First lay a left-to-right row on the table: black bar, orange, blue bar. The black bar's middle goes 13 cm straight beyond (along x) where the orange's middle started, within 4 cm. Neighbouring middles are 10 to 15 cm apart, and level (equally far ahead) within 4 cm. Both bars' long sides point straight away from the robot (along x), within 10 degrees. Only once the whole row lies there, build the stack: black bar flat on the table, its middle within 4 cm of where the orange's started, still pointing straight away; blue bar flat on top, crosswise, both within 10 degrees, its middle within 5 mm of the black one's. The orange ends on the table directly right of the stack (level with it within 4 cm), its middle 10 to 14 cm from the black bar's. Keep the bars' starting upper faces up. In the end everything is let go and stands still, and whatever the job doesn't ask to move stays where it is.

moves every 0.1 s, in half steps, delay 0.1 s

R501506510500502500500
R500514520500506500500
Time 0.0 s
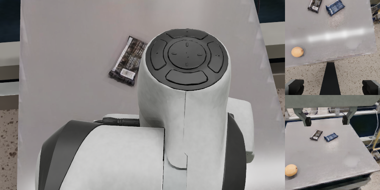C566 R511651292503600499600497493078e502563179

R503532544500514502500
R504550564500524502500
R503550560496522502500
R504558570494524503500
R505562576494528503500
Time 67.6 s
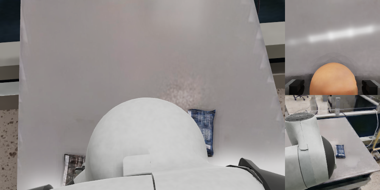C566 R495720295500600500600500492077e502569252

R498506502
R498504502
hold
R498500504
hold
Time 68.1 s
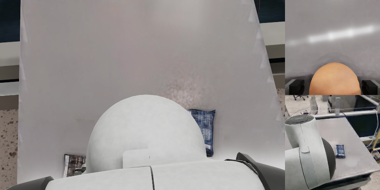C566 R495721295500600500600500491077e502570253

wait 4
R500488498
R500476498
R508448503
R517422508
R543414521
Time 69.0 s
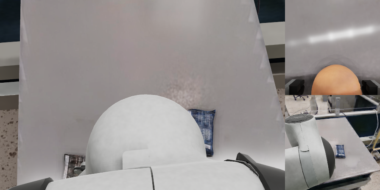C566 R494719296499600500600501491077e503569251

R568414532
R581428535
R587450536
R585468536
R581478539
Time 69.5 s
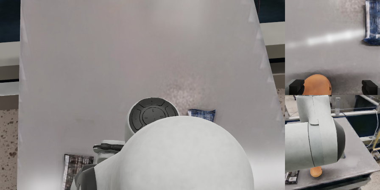C566 R507709304501600501600500491077e508564243

R583486540
R586492544
R584500544
R576512543494498503500
R565520537494498503500
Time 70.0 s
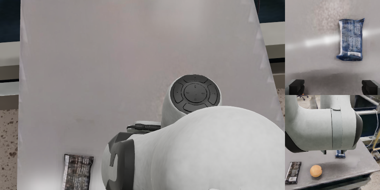C566 R522707313502600502600498491077e513566245

R552524532495498505500
R543522525497496504500
R537518520497496504500
R528510513
R521510508
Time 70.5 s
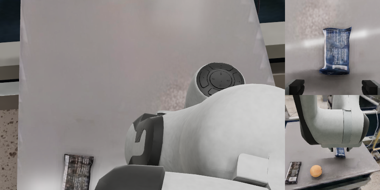C566 R530711318501600501600499491077e516569251

R515510504
R510512503
R510514503
R512516503
R510514503
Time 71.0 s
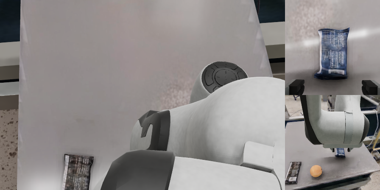C566 R531714318501600500600499491077e518571253

R510508503
R508502503
R506498503
R506496501
R506496501
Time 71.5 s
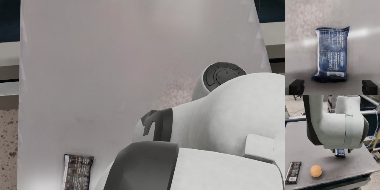C566 R532715319501600499600499491077e519572255

R506496501
R504496500
hold
R494498501
R492498501
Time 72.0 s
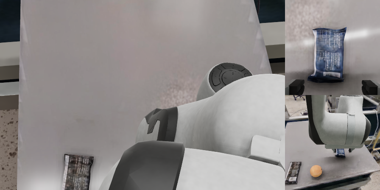C566 R533715319500600500600500492077e519572255

R494498501
hold
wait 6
R499504510
R499510522500502500500
R498528530500504500500
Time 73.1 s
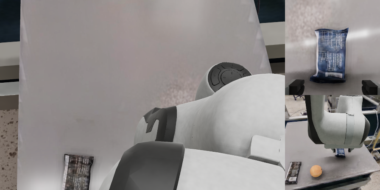C566 R533715320500600500600500492077e519573256

R496550535500506500500
R495560529498506500500
R492564521498506500500
R494554515
R495542511
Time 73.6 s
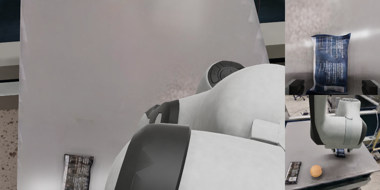C566 R533721323499600500600501491077e521576260

R497528510
R497520510
R497514508500502496495
R497512508500502496495
R499512506500502496495
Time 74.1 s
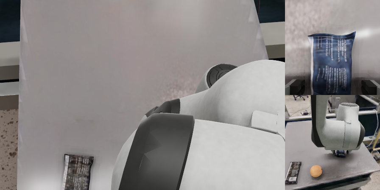C566 R532724323499600500600502491066e521579263

R499512506500504496495
R500512504500502496495
R500510504500502498495
R500506502500500498495
R502502502500500500495
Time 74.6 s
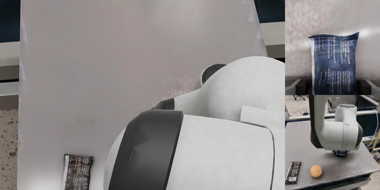C566 R532725324500600500599500489050e520580264

R502498500500500500495
R502498498500500500495
R502498498500498500495
R502498498498498500495
R502498498498500500495
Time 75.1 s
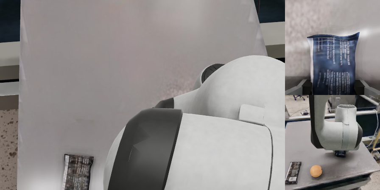C566 R532725324500600500599500489049e520580264

R502498498498500500495
R502490498498500500509
R502482498500498500500
R500468498498492500500
R500454496498488500500
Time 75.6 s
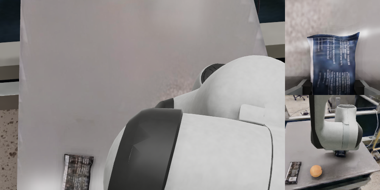C566 R532725324501600500599500490049e520580264

R500448496498486500500
R497448494498486502500
R497456492500488502500
R497468488498490502500
R496476484498492502500
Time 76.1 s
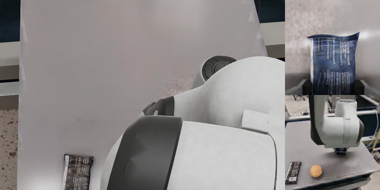C566 R533721326501600501600499495049e520578262

R494480483498494502500
R494480483498494502500
R492480483
R494480485
R497484488
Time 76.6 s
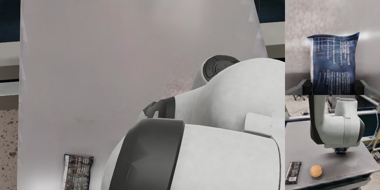C566 R532719325500600500600500497049e520577260

R499488492
R500496496
hold
R498506502
R498506504
